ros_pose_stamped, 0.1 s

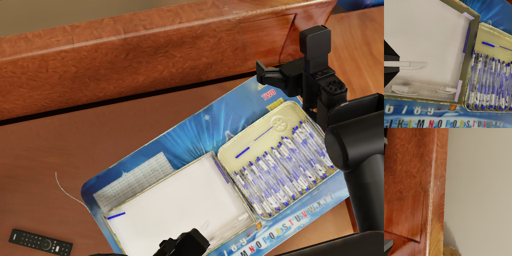R 457 -218 187, 80 12 -59, 15 -99 -1, 107. L 101 60 65, 30 -46 -84, -84 -55 0, 8. Camera 163 43 934, 22 -5 -97, -21 -98 0
right_pose: {position: {x: 0.4568, y: -0.2177, z: 0.1872}, orientation: {x: -0.889, y: -0.064, z: -0.452, w: 0.037}}
right_gripper: {position: 0.1066}
left_pose: {position: {x: 0.1013, y: 0.0598, z: 0.0651}, orientation: {x: 0.844, y: -0.455, z: 0.251, w: 0.136}}
left_gripper: {position: 0.0077}

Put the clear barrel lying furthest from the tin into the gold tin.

left_pose: {position: {x: 0.1234, y: 0.0340, z: 0.0691}, orientation: {x: 0.838, y: -0.462, z: 0.256, w: 0.140}}
left_gripper: {position: 0.0000}
